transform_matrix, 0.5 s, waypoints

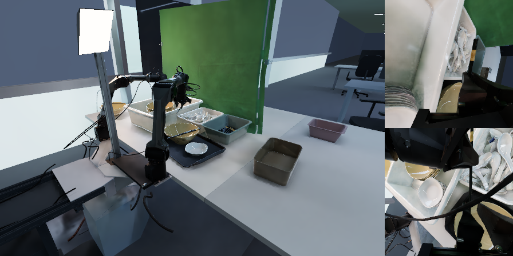R 383 -25 210, 25 42 -87, 49 -83 -26, 27. L 479 34 200, 43 -53 -73, 27 -70 66, 6. Camera -410 -908 572, 66 63 -40, 70 -72 1
right matrix: 0.836 0.489 0.247 0.383 0.362 -0.831 0.422 -0.025 0.412 -0.264 -0.872 0.210; gripper: 0.027
left matrix: 0.862 0.267 0.432 0.479 0.481 -0.702 -0.525 0.034 0.163 0.660 -0.733 0.200; gripper: 0.006

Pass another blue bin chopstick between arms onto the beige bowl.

right matrix: 0.836 0.490 0.246 0.379 0.363 -0.831 0.422 -0.032 0.412 -0.264 -0.872 0.221; gripper: 0.028
left matrix: 0.539 0.619 0.571 0.411 0.836 -0.478 -0.270 0.229 0.106 0.623 -0.775 0.197; gripper: 0.000
